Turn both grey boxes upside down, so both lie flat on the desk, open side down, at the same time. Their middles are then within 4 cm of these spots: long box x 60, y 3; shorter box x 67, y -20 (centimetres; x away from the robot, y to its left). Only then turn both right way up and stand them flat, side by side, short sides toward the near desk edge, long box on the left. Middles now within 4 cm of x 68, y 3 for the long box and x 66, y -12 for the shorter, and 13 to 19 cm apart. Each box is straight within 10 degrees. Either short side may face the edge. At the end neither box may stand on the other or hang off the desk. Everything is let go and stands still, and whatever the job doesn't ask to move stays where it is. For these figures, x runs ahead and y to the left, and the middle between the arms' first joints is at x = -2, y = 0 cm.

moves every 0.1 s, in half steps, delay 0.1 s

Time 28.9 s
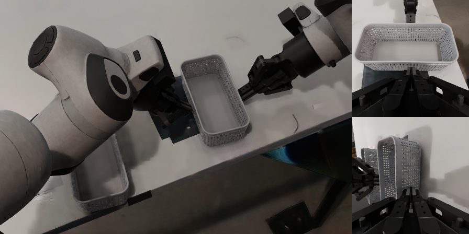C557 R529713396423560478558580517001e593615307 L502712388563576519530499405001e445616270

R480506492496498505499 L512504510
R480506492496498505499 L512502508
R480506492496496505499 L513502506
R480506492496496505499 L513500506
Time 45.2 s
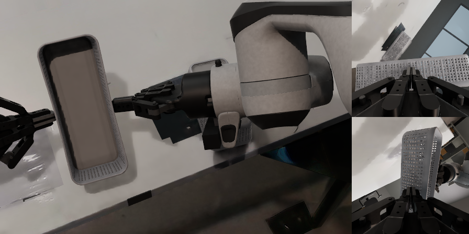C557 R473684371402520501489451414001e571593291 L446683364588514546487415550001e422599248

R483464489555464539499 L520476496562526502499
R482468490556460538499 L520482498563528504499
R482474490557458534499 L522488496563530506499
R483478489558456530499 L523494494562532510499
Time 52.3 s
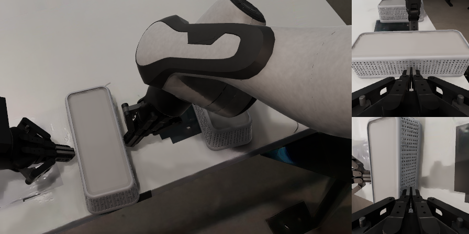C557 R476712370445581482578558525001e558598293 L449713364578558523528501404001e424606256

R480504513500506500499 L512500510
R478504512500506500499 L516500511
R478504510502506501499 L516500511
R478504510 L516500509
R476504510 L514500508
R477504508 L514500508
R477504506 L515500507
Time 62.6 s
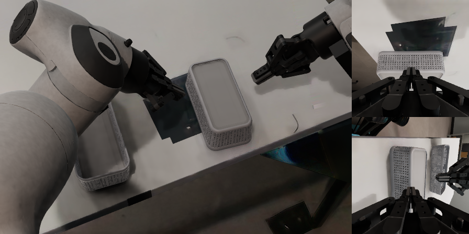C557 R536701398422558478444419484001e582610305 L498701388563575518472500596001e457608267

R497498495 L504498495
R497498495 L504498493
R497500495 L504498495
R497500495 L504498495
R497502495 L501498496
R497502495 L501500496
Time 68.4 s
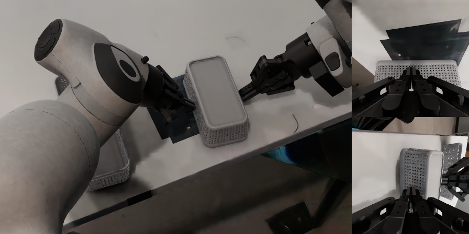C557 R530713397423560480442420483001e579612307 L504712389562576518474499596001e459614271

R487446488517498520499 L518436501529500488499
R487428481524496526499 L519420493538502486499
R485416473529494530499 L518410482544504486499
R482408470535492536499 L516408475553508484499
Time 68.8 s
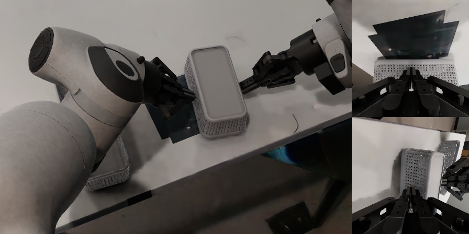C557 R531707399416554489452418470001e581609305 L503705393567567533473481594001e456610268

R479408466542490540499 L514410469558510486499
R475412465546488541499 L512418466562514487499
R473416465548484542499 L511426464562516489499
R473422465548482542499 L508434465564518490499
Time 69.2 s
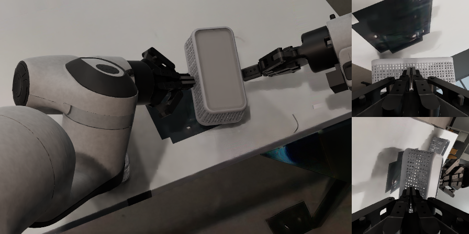C557 R529697399408540497468421447001e585605302 L502694392572549549474453585001e450605264

R472422467548478542499 L507438469563520492499
R472426469549476540499 L509442471563524492499
R473430473549476540499 L510442474565526492499
R471436477549476540499 L509444476565528492499
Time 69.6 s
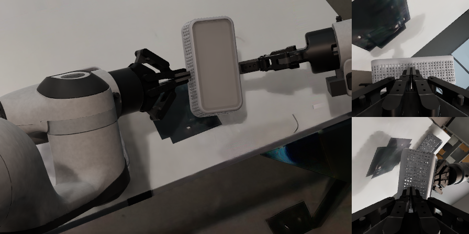C557 R527689397403525496486434426001e588605301 L500688390578531554480429568001e443604262

R472444481551474538499 L509448478566528495499
R473452486551472538499 L510454480566530497499
R475458493552470536499 L511458484566530497499
R476464497552470536499 L513462485565530499499
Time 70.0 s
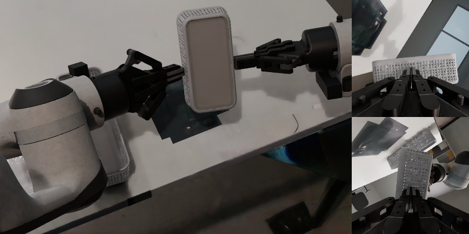C557 R524684394401513490502453412001e590607302 L498684389584516551488413548001e438605262

R478470498554468535499 L512464487566532501499
R478474491555466533499 L513472485565534505499
R479478485556464529499 L514478481564536509499
R482484476555462525499 L513488477563538513499
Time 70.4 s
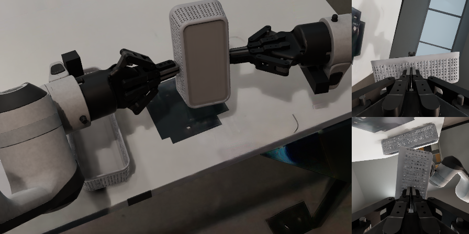C557 R520681395402503482517482403001e592614306 L496680387591504542495402520001e433610263

R484486468556460521499 L512492472562538515499
R489490461557460519499 L512498468561540518499
R490494457557460517499 L514500460561540520499
R490500455558462515499 L516504455560542524499
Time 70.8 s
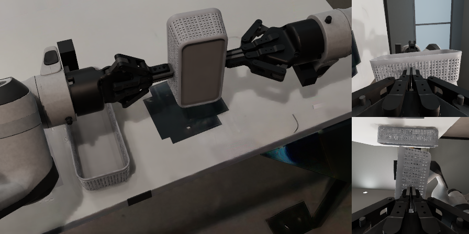C557 R518681390406501466533516407001e592620309 L493680383597503526507401486001e431614265

R490504455559462513499 L517508449557542527499
R490510457559464511499 L517514449555540531499
R491512460560464510499 L517518451554540535499
R490516464560466508499 L516524455553538539499
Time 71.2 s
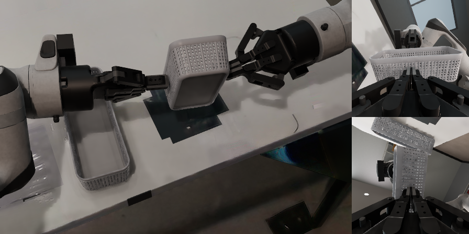C557 R517684385411509455543546422001e590621310 L491682378599513511517411458001e431615266

R489518467561468506499 L516524459552538541499
R486520477561468504499 L515526465549536544499
R484522485562470502499 L511526470548534548499
R478524496563474500499 L508530481548532550499
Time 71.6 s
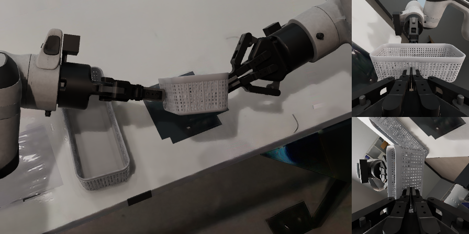C557 R516689382416521449549569447001e588621311 L490686375595532502525429435001e433614266

R476526503563476498499 L505532491549528552499
R476526511564478496499 L503536503548524554499
R476526516564480496499 L503538509546522556499
R477528520564482496499 L505542512545520557499
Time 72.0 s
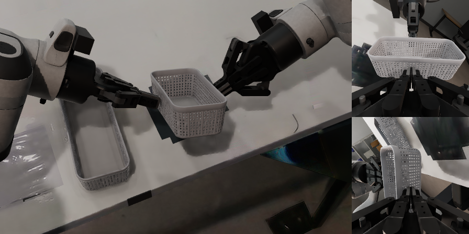C557 R514695385419535452552581472001e585620311 L487691378585552503533451419001e438611266

R478530518564482496499 L505544512545518557499
R479528515558486494499 L505542510540516554499
R481524509552486493499 L507538506535514550499
R482524503543488494499 L508538502529512542499
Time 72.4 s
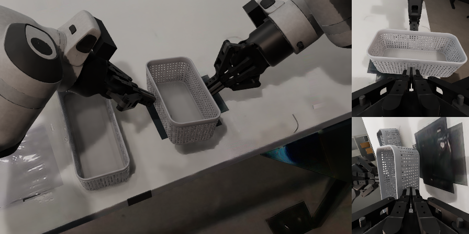C557 R511703392421550463553585501001e583619310 L485698383568572512538480410001e444608265

R484526499537490494499 L511540499525510537499
R485528493527492493499 L512542495520508529499
R486530490520492496499 L512544493516506524499
R488522484512492495499 L514534488510506516499
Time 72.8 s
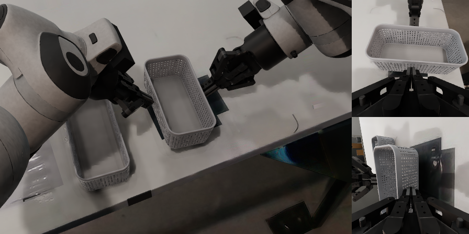C557 R510710395423557472554582517001e581617309 L484705386556580520538496408001e448607265

R489512482505492497499 L515524486505506510499
R489504482501492496499 L516516488503506505499
R488502484501492498499 L516512490501506502499
R490502484501492498499 L515510492501506502499
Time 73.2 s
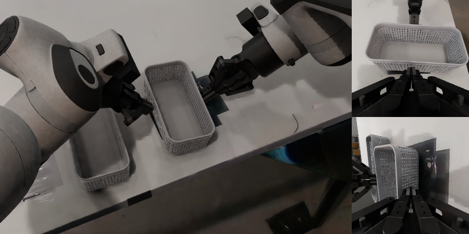C557 R510712395423558473555582519001e581617309 L483709385554582521538499408001e449607265

R490504484501494498499 L517512493501506502499
R493502488499494498499 L515516492501506502499
R497500489499494498499 L511522491
R508500494499494498499 L500518487
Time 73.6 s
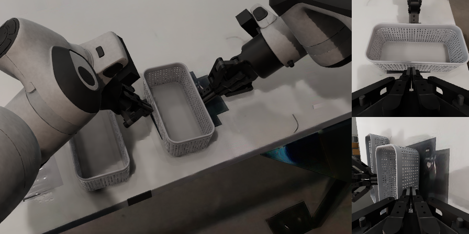C557 R510713395423558473555581520001e581617309 L483710385554582521538499407001e449607266

R520500498499494498499 L491516483
R532498503499494498499 L479506479
R544494507499494498499 L470498476
R549478511499494498499 L464478475
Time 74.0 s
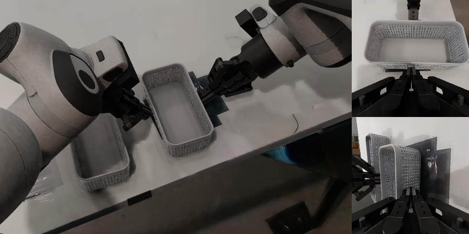C557 R510713394423558473554582520001e581617309 L482712385554582520537499407001e448608266

R554462514 L462460474
R556428515 L465424471
R557398513499496496499 L469392466
R573364499500496494499 L462358445
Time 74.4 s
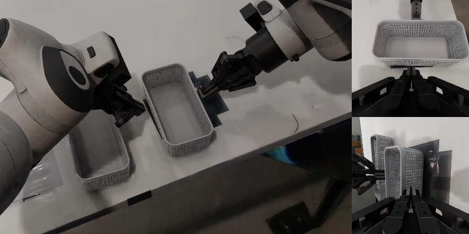C557 R513704396422556472552583521001e583614307 L479703385554581522537501407001e447603262

R590342485498498491499 L453340425
R610344468497498491540 L441348397495502503540
R625360452497500491540 L435366376495500503540
R619392446495500490540 L440398373495500503540
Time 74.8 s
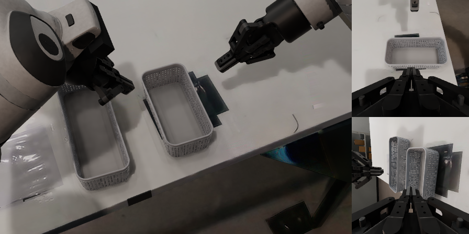C557 R521684396422556472551583523013e585607302 L474683380554581522535502406015e447594254

R608420445495502490540 L448424380495498503540
R578456457495500490540 L467458409496500501540
R552480467494500492540 L480482434496500501540
R535496475496498493537 L491498453496502499532
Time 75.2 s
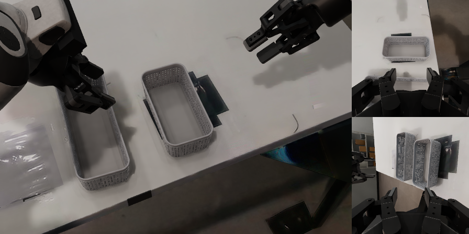C557 R531674391422557472552582522065e588599296 L468672369552582522537501407072e448586243

R527502481496498493525 L494506463496502499519
R528500483496498493514 L493506469497502497507
R529496488498500493500 L492502470
R529494488498500493500 L491498474
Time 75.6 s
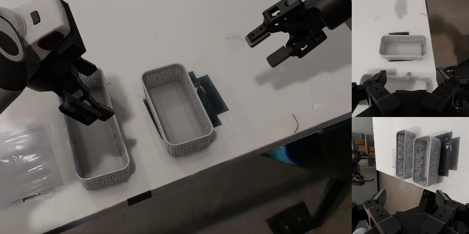C557 R531675390423557471553582522085e589598295 L468674368553582521536500407085e448585242

R526492491497500495500 L492494479
R517494493 L494492486
R507498496 L498492491
L501496496
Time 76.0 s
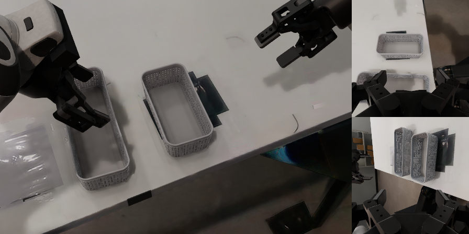C557 R535674389424558471554581521085e589597294 L467673365554582520536499407085e448584240

R494504500
R494502500 L501504504
R495502503 L501506504
R497500503 L500504506
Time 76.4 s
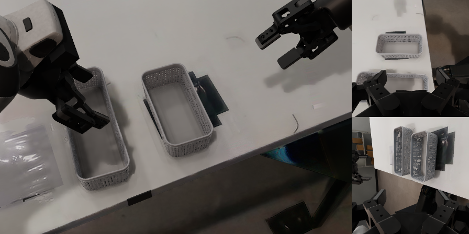C557 R535674388424558471554581520085e589597294 L467673364554582520536499407085e449583239

R499500504 L500504506
R499502504 L500504506
R499502504 L500504506
R499502504 L500504506
R499502504 L500504506
R499502504 L500502506
R499502504 L500502506
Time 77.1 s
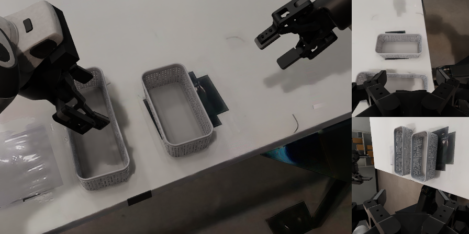C557 R535674388424558471554581520085e589597294 L467673364554582520536499407085e449583239

R499502504 L500500506
R499502504 L500498506
R499502504 L500496506
R499502504 L501498504
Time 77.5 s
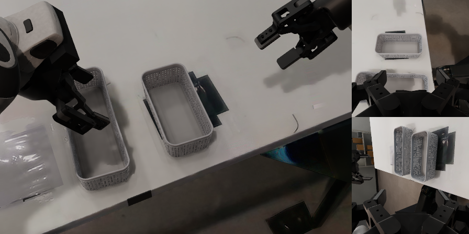C557 R535674388424558471554581520085e589597294 L467673365554582520536499407085e449584240

R499502504
R499502504
R499500504
hold
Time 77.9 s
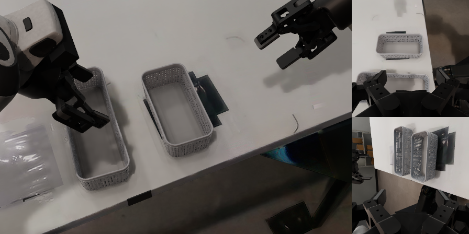C557 R535674388424558471554581521085e589597294 L467673365554582520536499407085e448584240

hold
hold
hold
hold
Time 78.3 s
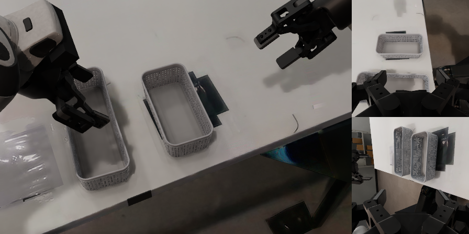C557 R535674388424558471555581521085e589597294 L467673365554582520536499407085e448584240

hold
hold
hold
hold
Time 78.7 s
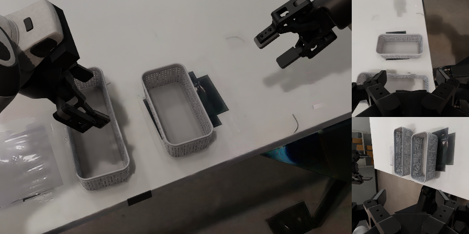C557 R535674389424558471555581521085e589597294 L467673365554582520536499407085e449584240

hold
hold
hold
hold
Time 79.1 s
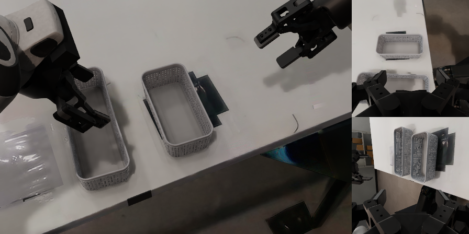C557 R535674389424558471555581521085e589597294 L467673365554582520536499407085e449584240

done
